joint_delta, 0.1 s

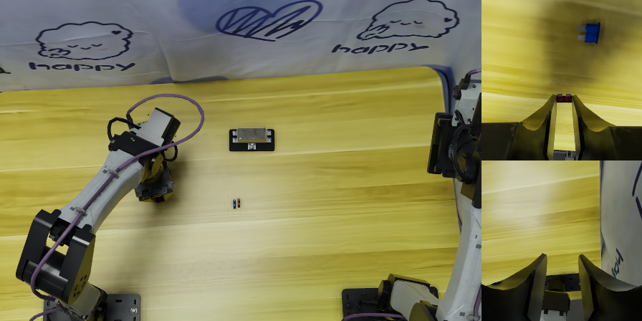R joints -13 76 97 -82 -3 -6, 245 -359 290, 49 -5 -87, -10 -100 0, 35. L joints -27 98 64 -53 -2 -40, 236 170 44, 4 1 -100, 22 -97 0, 18. Camera -21 2 1338, 25 -1 -97, -2 -100 0

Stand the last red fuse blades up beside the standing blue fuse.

R500500500500500500501 L451435460574440563482
